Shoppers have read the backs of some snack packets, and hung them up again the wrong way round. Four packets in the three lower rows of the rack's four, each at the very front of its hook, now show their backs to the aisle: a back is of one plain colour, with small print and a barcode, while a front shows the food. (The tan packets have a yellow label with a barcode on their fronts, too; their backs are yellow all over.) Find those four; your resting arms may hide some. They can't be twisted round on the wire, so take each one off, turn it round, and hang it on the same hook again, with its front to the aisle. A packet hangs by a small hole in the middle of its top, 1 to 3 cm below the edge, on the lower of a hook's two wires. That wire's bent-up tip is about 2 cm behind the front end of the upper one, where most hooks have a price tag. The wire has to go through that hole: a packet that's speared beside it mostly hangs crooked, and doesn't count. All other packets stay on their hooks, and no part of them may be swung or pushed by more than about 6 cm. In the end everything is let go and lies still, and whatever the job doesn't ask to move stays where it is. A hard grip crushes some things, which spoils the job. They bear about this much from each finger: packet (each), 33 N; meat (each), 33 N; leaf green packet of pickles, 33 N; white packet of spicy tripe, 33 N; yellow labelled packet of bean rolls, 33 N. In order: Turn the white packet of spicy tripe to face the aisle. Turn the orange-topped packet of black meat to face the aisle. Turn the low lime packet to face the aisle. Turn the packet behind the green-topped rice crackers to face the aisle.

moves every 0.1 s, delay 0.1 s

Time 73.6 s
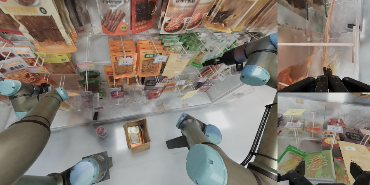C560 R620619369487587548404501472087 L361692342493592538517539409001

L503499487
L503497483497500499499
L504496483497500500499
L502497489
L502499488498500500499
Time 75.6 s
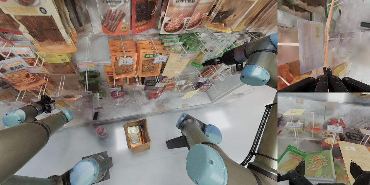C560 R620619369487587548404501472087 L363700332489577563514564425001

L503500487
L502501488
L503501486
L502501487
L503496487496504503499
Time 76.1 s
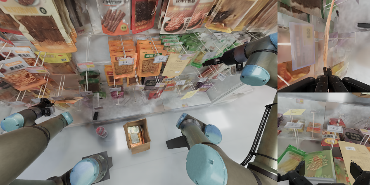C560 R620619369487587548404501472087 L364700326489577563514564425001

L504493487493508506499
L505489485490512509499
L505489487490514509499
L505490488489516509499
L506492489489517509499
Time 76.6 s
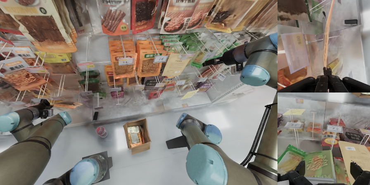C560 R620619369487587548404501472087 L366695320490584554493554416001

L506495491488517509499
L505495492488517508499
L505496492488518507499
L505497492489518507499
L506498493489519506499
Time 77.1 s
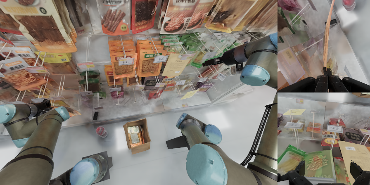C560 R620619369487587548404501472087 L369693316493591540463535414001

L506498493489518506499
L507497494489519505499
L507498494490519505499
L508498495490520504499
L508499494490520504499
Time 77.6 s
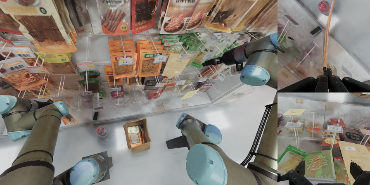C560 R620619369487587548404501472087 L372693313496597526437517425001

L510498495491520503499
L510499496491520503499
L511499497492521502499
L511500497492521503499
L511499498494522502499
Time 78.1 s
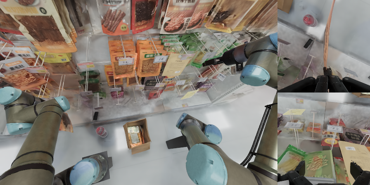C560 R620619369487587548404501472087 L376692311498599513415505448001

L511499499494521502499
L511499500496522502499
L511500501498522502499
L511502501500523502499
L511505501500523502499
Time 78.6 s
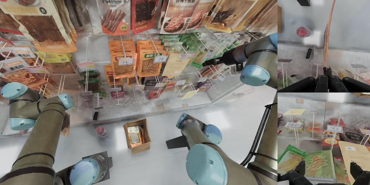C560 R620619369487587548404501472087 L381692311498600509402500480001

L512504501500522502499
L511502502500522502499
L511501503501522502499
L511502504502522503499
L511502505503522503499
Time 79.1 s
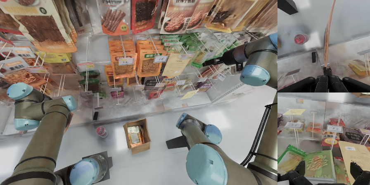C560 R620619369487587548404501472087 L386693313498599511401496515001

L511502506503522503499
L510502506504522504499
L510502507504522504499
L508502507505521505499
L507502508504521505499
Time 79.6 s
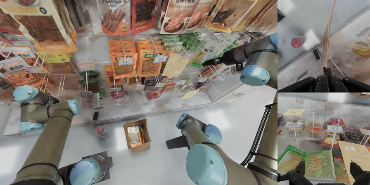C560 R620619369487587548404501472087 L390693316497598518412489547001

L507502508505521505499
L506502509505521506499
L506502509505521506499
L506502509505521507499
L505503510505521507499
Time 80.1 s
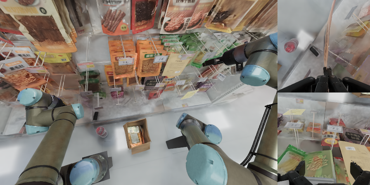C560 R620619369487587548404501472087 L393693321495596527434476571001

L505504510505521507499
L504505511504520508499
L504506511504520508499
L502509512504519508499
L501511512504518508499
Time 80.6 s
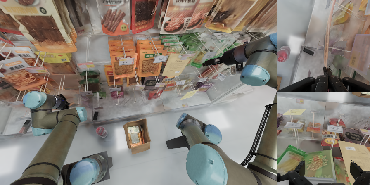C560 R620619369487587548404501472087 L394695326493593536463464586001

L501510508502512505499
L501509508502509505499
L500509509502509504499
L500509509502508504499
L499506510500505502499
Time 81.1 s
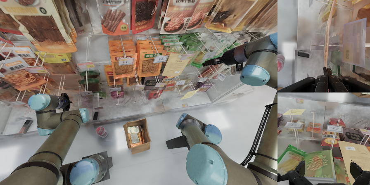C560 R620619369487587548404501472087 L394699331492591541482458589001

L499503512
L499501512
L498502511
L498501513
L498501512
